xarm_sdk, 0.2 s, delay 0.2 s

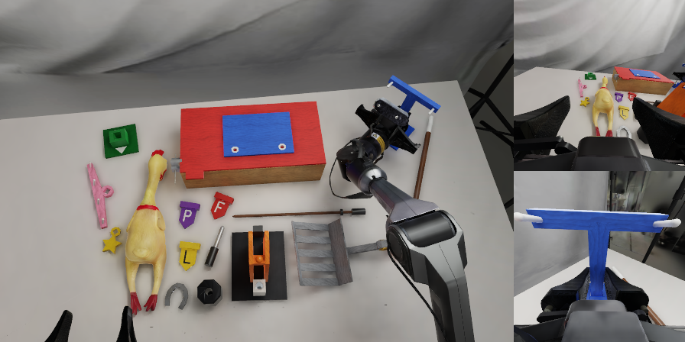R 596 -362 95, 66 -71 -24, -73 -68 0, 22. L 180 294 187, 98 -6 -20, -4 -99 10, 100. Camera 94 30 899, 43 -4 -90, -9 -100 0
right.set_servo_cartesian([595.6, -361.7, 94.8, -179.7, -76.1, -47.5])
right.set_gripper_position(185)
left.set_servo_cartesian([180.2, 294.1, 186.8, 152.2, -77.2, 25.0])
left.set_gripper_position(850)

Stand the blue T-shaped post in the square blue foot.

right.set_servo_cartesian([595.2, -360.8, 85.1, -179.3, -76.1, -48.2])
right.set_gripper_position(0)
left.set_servo_cartesian([180.2, 294.1, 186.7, 152.3, -77.2, 25.0])
